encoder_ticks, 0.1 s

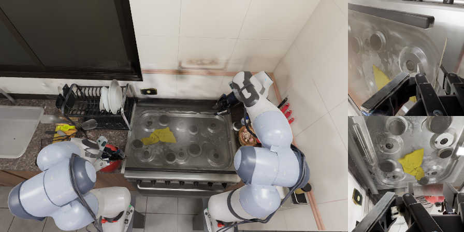R joints 4 1 -14 -115 35 102 -110, 520 -255 335, -7 57 -82, -100 1 9, 48. L joints 8 -14 19 -168 -46 129 54, 278 296 121, 7 -66 -75, -16 73 -66, 24. Camera -95 -1 1251, 53 -1 -85, 3 -100 3
2091,2055,1888,734,2445,3206,799,48,2142,1894,2263,137,1519,3512,2661,24

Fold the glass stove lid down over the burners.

2095,2049,1891,715,2417,3216,787,48,2135,1922,2262,136,1497,3527,2675,0
